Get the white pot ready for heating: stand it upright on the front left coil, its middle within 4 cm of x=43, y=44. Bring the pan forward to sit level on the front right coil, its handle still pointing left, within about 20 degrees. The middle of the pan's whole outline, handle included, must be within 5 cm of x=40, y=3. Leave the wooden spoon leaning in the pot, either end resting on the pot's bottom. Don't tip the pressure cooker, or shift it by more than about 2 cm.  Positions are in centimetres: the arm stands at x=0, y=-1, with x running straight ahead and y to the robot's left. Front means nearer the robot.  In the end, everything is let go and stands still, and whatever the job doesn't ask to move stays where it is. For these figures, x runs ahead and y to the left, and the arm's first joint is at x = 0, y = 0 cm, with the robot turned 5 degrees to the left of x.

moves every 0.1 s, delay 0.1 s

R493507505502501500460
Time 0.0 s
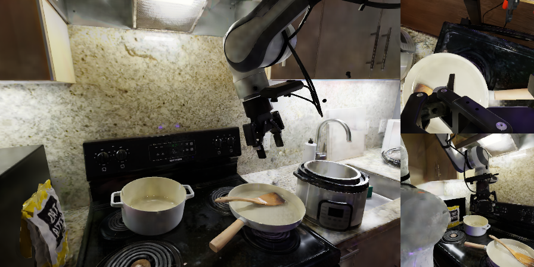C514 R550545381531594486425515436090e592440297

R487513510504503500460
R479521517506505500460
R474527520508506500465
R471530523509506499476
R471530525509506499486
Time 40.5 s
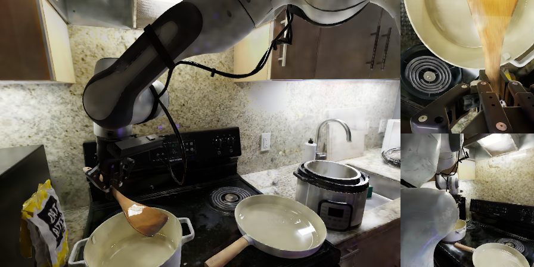C514 R437569370485599503450495413018e548458326

R488511510503505496490
R488511510503505496490
R491511511503504496490
R494512512503504496490
R497512512503503496490
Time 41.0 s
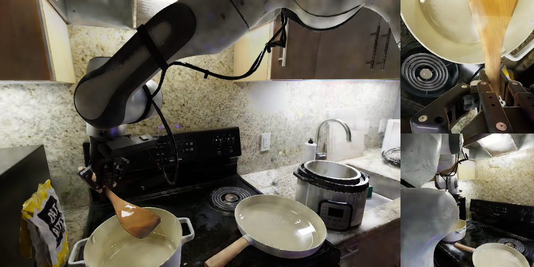C514 R433569369485599503448495415018e546460326

R498512513503503496490
R499512512503503496490
R499512512503503496490
R498511510503502497490
R497508506502502498490
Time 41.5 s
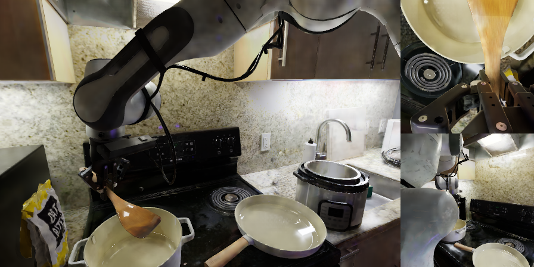C514 R433570371487599505447497415017e545461327

R498504503
hold
R501498500
R502497500
R502498499
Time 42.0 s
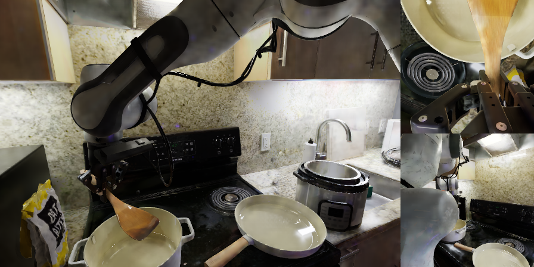C514 R432572373489599506445499416017e543463327

R503498499
R503499499
R503499499
R503499499
R503499499
R503499499
R503499499
R503499499
R503499499
R503500499
R502500499
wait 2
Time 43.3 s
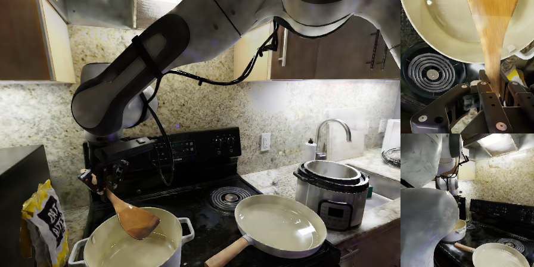C514 R432572372489599506446499416017e543463327

hold
hold
R501510501501500502490
R502520501502500503490
R504532501503500505490
R505540501504500507490
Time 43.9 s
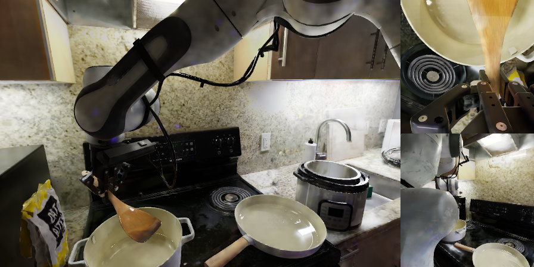C514 R433574372488599507446499416017e543463327

R505545501505500508490
R504547501505500508490
R501535501504500506490
R499532500503500505490
R497527501503501505490
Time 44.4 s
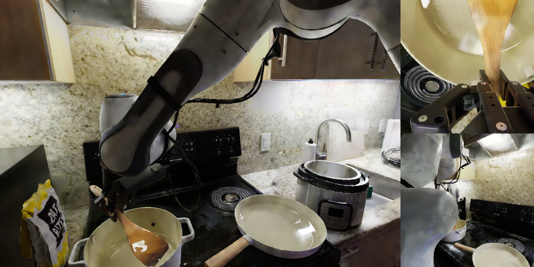C514 R437588372481597511446499416017e542464328

R496526501504501506490
R495522501503501505490
R495520499503500504490
R494518499502500503490
R494516500502500503490
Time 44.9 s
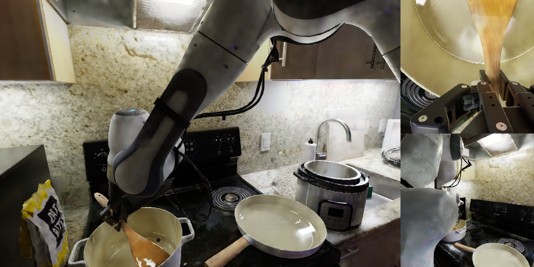C514 R439596372477596514446499416017e541465329

R494515500502500502490
R494514500
R494514500
R494514499
R494513499
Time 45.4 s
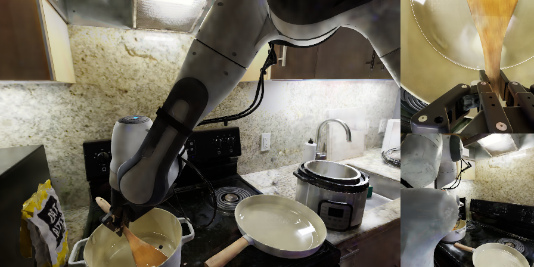C514 R440599372476596514446499416017e540467329

R493511500
R493509500
R492507501
R492506501
R492505501
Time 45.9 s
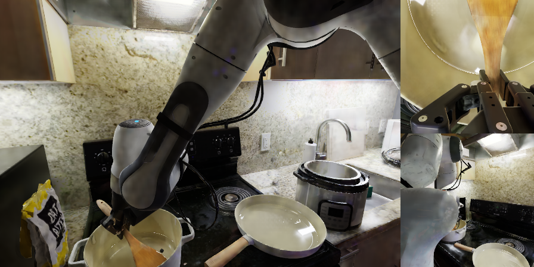C514 R440601371476596514446499416017e539467329

R492505501
R492505501
R493504501
R494502502
R495500503
